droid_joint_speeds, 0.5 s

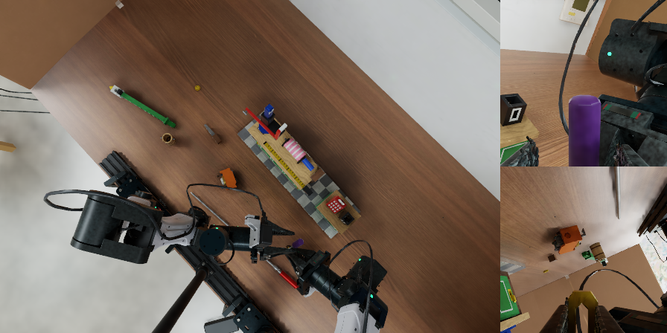R joints 0 92 52 -64 -55 102, 212 -110 124, -15 82 -56, -91 11 41, 14. L joints -62 96 19 79 -13 -20, 229 -80 183, 68 -73 3, -69 -62 37, 39. Camera 236 56 911, 7 8 -99, 72 -69 -1

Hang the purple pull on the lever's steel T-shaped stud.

[0.00, 0.00, 0.00, 0.00, 0.00, 0.00, 1.00, 0.00, 0.02, 0.03, -0.01, 0.00, 0.00, 0.57]
